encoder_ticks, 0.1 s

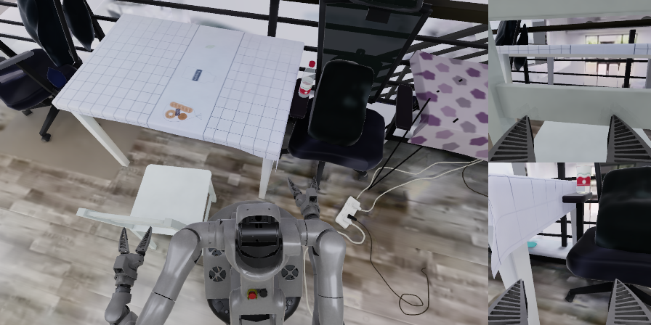R joints -127 3 7 -163 5 -17 6, 344 -249 -144, 93 2 -36, 1 -100 -2, 119. L joints 147 20 -31 -99 -71 -57 -49, 101 535 -128, 99 1 -16, 1 -100 0, 109. Camera -194 39 1053, 47 0 -88, -2 -100 -1
603,2082,2130,197,2107,1857,2115,119,3718,2280,1700,920,1235,1405,1492,109

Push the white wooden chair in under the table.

603,2082,2130,197,2107,1857,2115,119,3715,2305,1689,914,1243,1418,1504,110
